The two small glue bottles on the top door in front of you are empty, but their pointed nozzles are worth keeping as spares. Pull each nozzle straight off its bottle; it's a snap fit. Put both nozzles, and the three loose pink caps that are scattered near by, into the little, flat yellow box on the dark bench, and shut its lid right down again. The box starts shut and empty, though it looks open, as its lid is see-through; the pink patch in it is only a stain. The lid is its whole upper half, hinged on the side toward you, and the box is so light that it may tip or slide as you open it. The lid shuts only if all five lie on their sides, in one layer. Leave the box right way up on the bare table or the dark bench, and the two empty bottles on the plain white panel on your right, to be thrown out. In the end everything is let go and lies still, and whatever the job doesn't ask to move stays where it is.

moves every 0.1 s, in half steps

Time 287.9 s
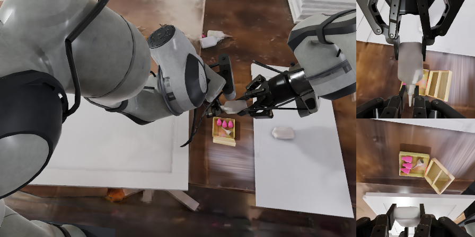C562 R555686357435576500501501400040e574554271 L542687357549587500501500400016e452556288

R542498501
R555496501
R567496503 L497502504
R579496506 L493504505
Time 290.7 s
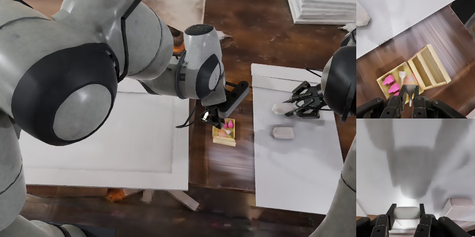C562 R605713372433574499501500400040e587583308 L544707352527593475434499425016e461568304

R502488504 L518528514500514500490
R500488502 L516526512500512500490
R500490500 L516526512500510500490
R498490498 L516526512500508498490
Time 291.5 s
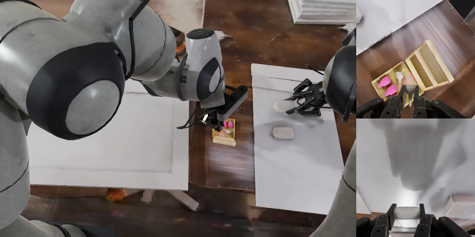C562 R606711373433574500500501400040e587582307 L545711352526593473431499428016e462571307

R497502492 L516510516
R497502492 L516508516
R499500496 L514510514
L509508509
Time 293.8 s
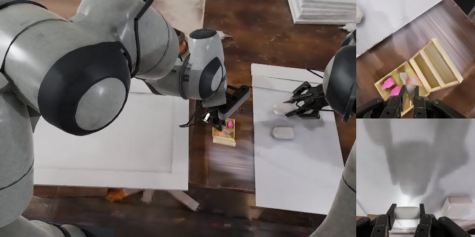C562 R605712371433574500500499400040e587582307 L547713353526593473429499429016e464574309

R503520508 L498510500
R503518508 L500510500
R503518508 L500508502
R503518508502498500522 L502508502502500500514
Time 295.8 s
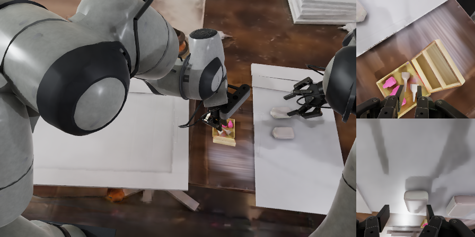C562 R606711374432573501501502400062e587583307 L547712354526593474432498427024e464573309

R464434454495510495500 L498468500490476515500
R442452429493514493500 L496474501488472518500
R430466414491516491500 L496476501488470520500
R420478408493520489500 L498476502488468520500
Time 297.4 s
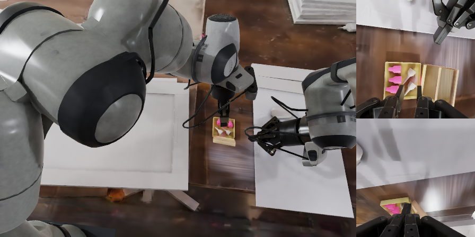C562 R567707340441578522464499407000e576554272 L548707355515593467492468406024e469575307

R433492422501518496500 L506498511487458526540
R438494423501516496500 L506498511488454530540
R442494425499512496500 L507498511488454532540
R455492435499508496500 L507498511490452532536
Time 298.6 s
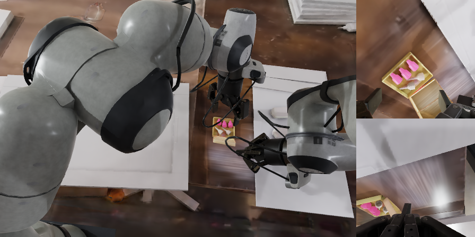C562 R557708329445579528454499411000e576551262 L550708358503591460566468432088e477584309

R492488485 L509498511494454535500
R494488497 L509500511496454535500
R498492502 L509500511496454535500
R501498504 L509500511496454535500
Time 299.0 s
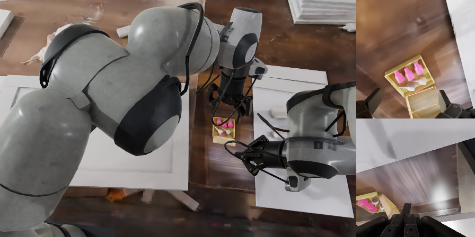C562 R555706327445578529455501411000e577550258 L550709359498591458584479450088e481589310

R502502504 L509500511496452535500
R504506503 L511500511496454535500
R504506503 L513502510498456533500
R504506503 L515502508498462529500
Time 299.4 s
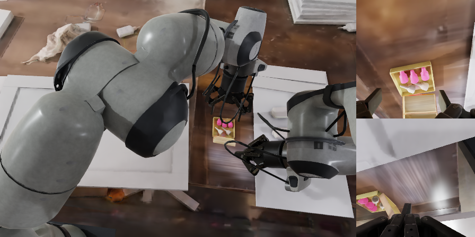C562 R555706327445578529454501411000e577550258 L550711360493589456595492470088e483594311

R504506503 L515502506499466526500
R504506503 L515502504499472522500
R502506504 L514502502498474518500
R502506504 L512504500498480514500
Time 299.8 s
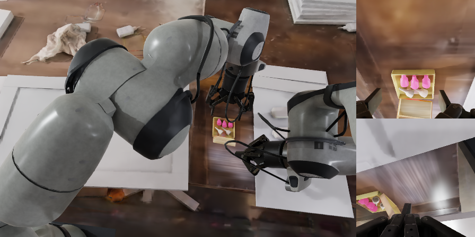C562 R556706327445578529454501411000e577550258 L550713362490589455598502483088e485599312

R502506502 L512506498497486510500
R502506502 L512500498497490506500
R501504504 L512494496497492504500
R501504504 L512490496499494504500
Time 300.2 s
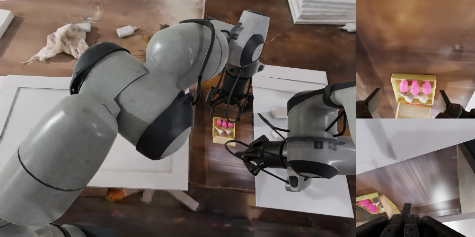C562 R556707327445579529454501411000e577550259 L550715362489589455599505485088e486601313

L511486494498494502500
L511486494498494502500
L511486494498494502500
R496498499 L511488494
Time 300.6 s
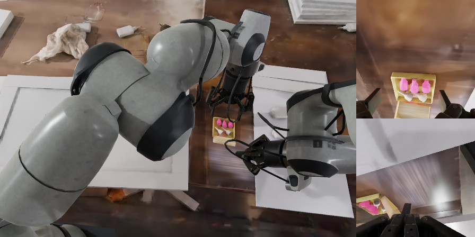C562 R556707328446579528454500411000e576551260 L551714362489588455599506487088e486601312

R496498499 L509492495
R496498499 L506498497
R498498498
hold
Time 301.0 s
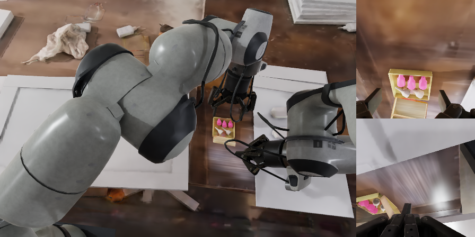C562 R556707328445579528454500411000e576551260 L552713361489588454599506488088e487601312

hold
hold
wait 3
L501510504
L501524508
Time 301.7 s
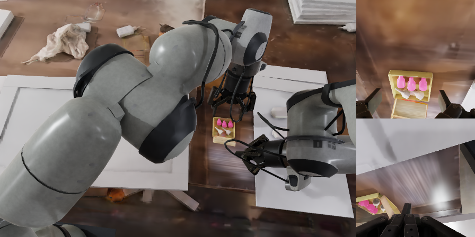C562 R556707328445579528454500411000e576551260 L552713361489588454599506488088e487602312

L499530508
L497534508
L499532508
L501526508
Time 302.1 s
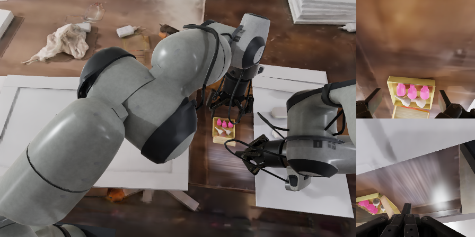C562 R556707328445579528454500411000e576551260 L551718361488588453599507488088e488605313

L503522510
L505520509
L505514509
L505510509
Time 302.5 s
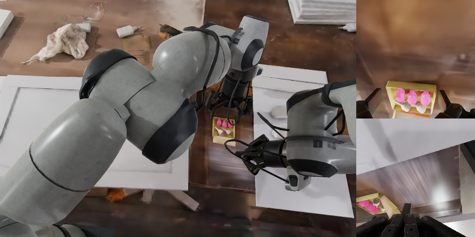C562 R556707328445579528454500411000e576551260 L551720361488588453599508488088e488606313

L507508507
L507506507
R486502504 L505506507
R473504510 L505506505
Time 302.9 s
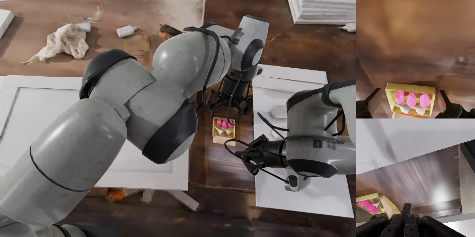C562 R555707328445578529454501411000e576551260 L551720362488588454599507489088e488607313

R459510511 L502504502499500496495
R453514514 L502502500498502498495
R456518522 L502500498498502498491
R463524529
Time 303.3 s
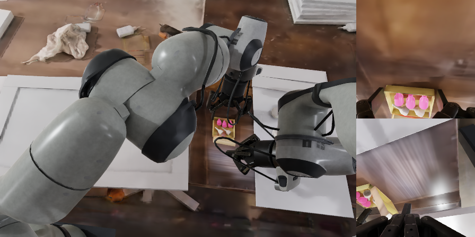C562 R548706329444577530454501411000e574551260 L551721363490588454599506489081e488607314

R483520542 L500498498500502500482
R500518550495500495500 L500498500500502500485
R512506559495500495500 L500500500500502500486
R516496560496502497500 L498502498500500500489
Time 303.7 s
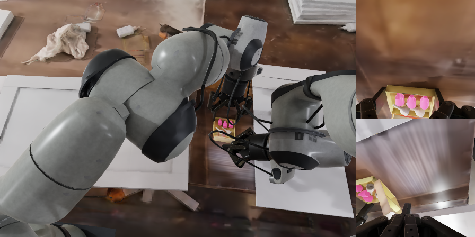C562 R546706334444577531454502411000e572551263 L552721363490588454599505488075e488607314

R518492558494504497500 L498502498500500502489
R521490556494508497500 L498500498500500502489
R525494551491514495500
R526498547491516495500
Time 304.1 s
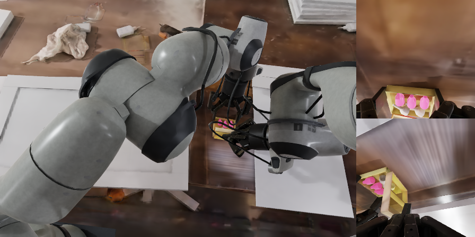C562 R546703341444576533451502413000e572551263 L552721363490588454599505488075e488607314

R525504541493518495500
R523508539493520495500
R521514540493522495500
R517518540493524495500
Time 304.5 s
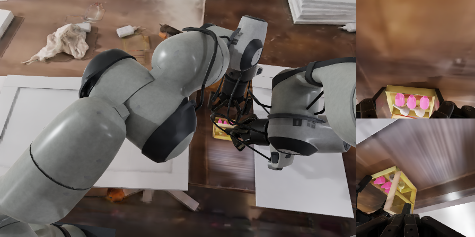C562 R549701345448577538443501418000e572552263 L552721363490588454599505488075e488607314

R513522539493524495500
R511528537493524495500
R511530535493524495500
R513534535493522495500
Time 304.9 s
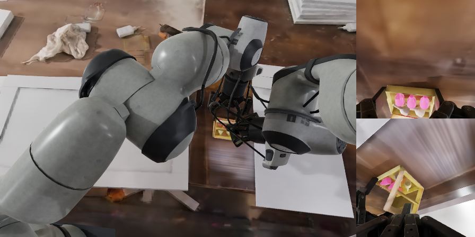C562 R549702349452576543433500426000e570552265 L552721362490588454599505488075e488607314

R515536534495520495500
R515538536495520493500
R517544534495520493500
R515550534495518493500
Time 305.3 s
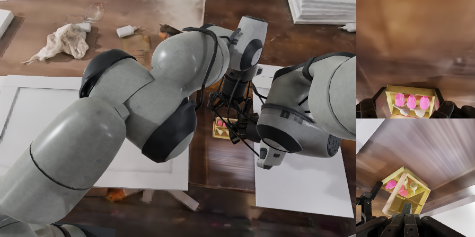C562 R550705352456576548425499434000e568554269 L552721362490588453599505488075e488607314

R512552529495514493500
R511552525495508493500
R509548521497504492500
R507544519497502494500
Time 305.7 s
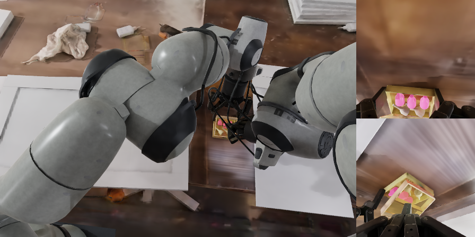C562 R551709354460578549422500437000e565556274 L552721362490588453599506488075e488607314

R504540518
R504538516
R504538516
R504536516
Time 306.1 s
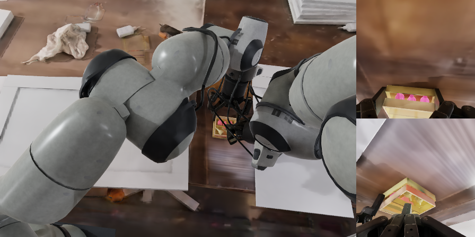C562 R551712354461578549422500438000e563557277 L552721362489588454599506488075e488607314

R506532515
R506526515
R506524513
R506524511
R507524511
R507524511
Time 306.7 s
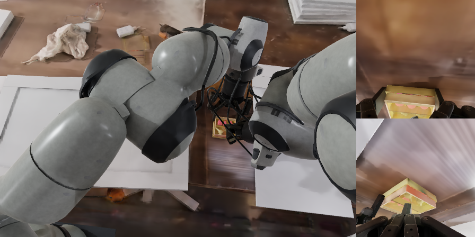C562 R551712355460578549422500438000e563558278 L552721362489588454599506488075e488607314

R511510509 L500496502500500500514
R515494504 L500492502500500500513
R526466499 L500482500500500500513
R538438497 L500472500
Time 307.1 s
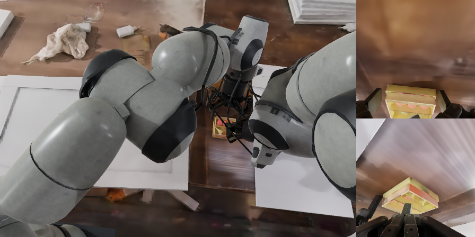C562 R552712356461578549422500437000e562558278 L551721362489588454599506488088e488607314

R538432497 L500472500
R554422495 L500456500
R569422487 L500442498
R576430478 L498436498
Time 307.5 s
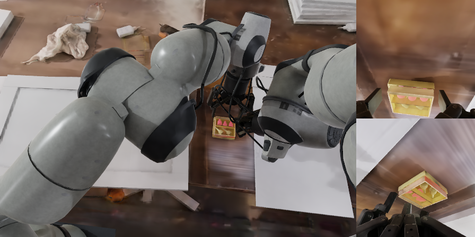C562 R559705357463579548422502437000e567555272 L552716363488588454599507488088e488605313

R575436472 L493432495
R567442471 L487436492
R553448473 L482444488
R537456477 L480458484
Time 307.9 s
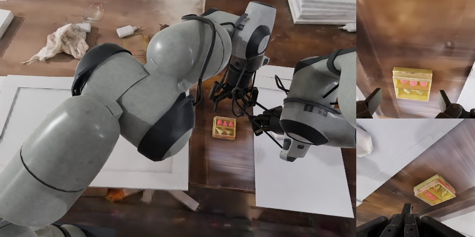C562 R569700356463579549422502438000e573552266 L552708363488588455599506487088e486601313

R529462478 L478464483
R525466479 L475470481
R526468481 L475472481
R524470481 L477472481
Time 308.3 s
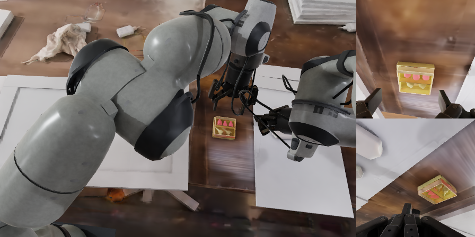C562 R573698355462579548422501437000e576551263 L551705363488588454599507488088e486598312

R522470483 L478474483
R522470481 L478474483
R522470481 L478474483
R518470482 L480478482
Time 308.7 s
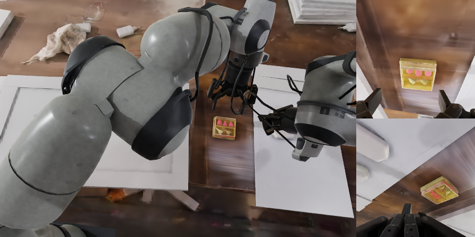C562 R576696355462579548422501437000e577551261 L550703362488588454599507488088e485596311

R512472484501500504540 L482482484
R506476485501500504540 L484486486
R504478485501500504540 L486488488
R502480486498500502540 L486490488
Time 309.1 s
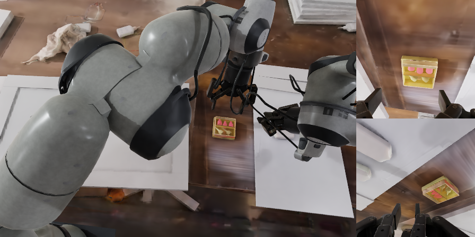C562 R577696355462579548422501438033e578551260 L549702361488588454599507488088e484595311

R502480486498500502540 L489492489
R502480488500500502540 L489496489
R503482492502500502536 L493504493
R501488494502498500523 L498508496
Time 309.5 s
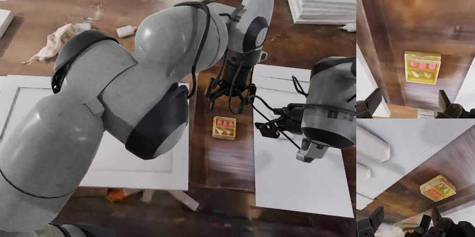C562 R577693353461578548422500438082e579550257 L548700360489588454599507489088e483592310

R502494498500498500510 L502508498
L504506501
R500506502 L504502503
R500508502 L504500503
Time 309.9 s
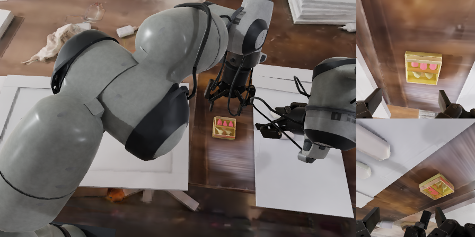C562 R577692353461578549422500437088e580550255 L547701360488588454599507488088e483591309

R502508502 L504500503
R502508502 L506500503
R502508502 L506500501
R501508504 L506500501
R502508504 L506500501
R501508504 L506500501
R501506504 L506500501
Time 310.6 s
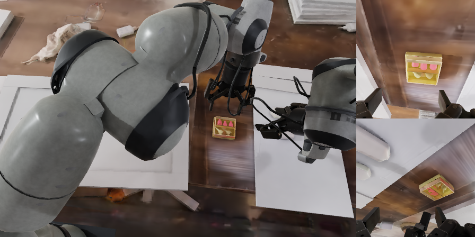C562 R577693352461578548422500437088e580550255 L547701360488588454599507488088e483591309

R501504504 L506500501
R501500506 L504502501
R499498508 L504502499
R499498506 L502504500
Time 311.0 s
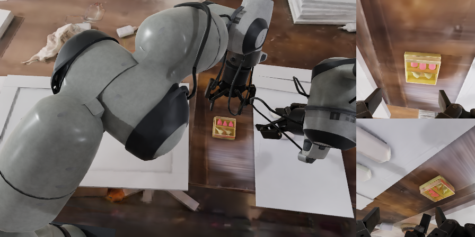C562 R577693353461579548422500437088e579550256 L548701360489588454599506488088e483591309

R499498504 L502504500
hold
hold
R496500499
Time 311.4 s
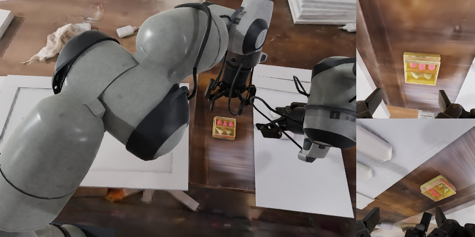C562 R577693353461579548422500437088e579550256 L548701360489588454599506488088e483592309

R496500499
R496500499
hold
hold
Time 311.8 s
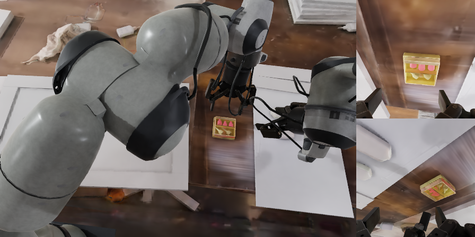C562 R577693353461579548422500437088e579550256 L548701360489588454599506488088e484592309

hold
hold
hold
hold
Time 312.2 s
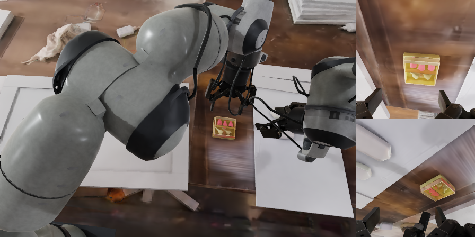C562 R577693353461579548422500437088e579550256 L548701360489588454599506488088e484592309

hold
hold
hold
hold
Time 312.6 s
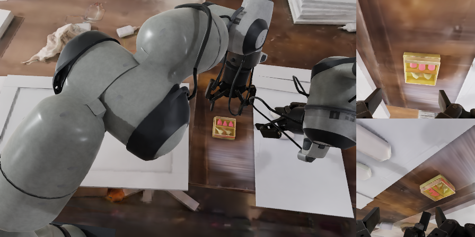C562 R577693353461579548422500437088e579550256 L548701360489588454599506488088e484592309

done
